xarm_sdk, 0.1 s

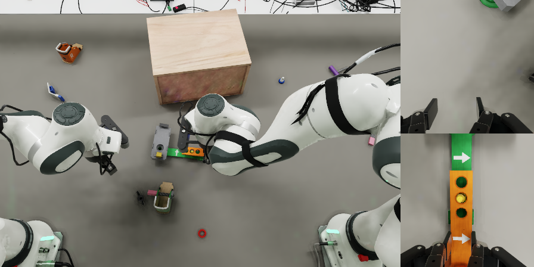R 292 -60 43, 0 -3 -100, 99 -13 0, 30. L 243 294 77, -4 3 -100, -75 -67 1, 58. Camera -60 -3 1028, 40 -3 -92, -3 -100 2
right.set_servo_cartesian([291.6, -60.0, 43.5, 180.0, 1.4, 82.4])
right.set_gripper_position(288)
left.set_servo_cartesian([243.2, 293.7, 76.6, 179.5, 2.9, -48.3])
left.set_gripper_position(554)

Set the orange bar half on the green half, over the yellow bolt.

right.set_servo_cartesian([291.5, -59.9, 43.5, 179.9, 1.4, 82.5])
right.set_gripper_position(2)
left.set_servo_cartesian([221.2, 256.9, 91.4, 180.1, 0.1, -62.9])
left.set_gripper_position(556)
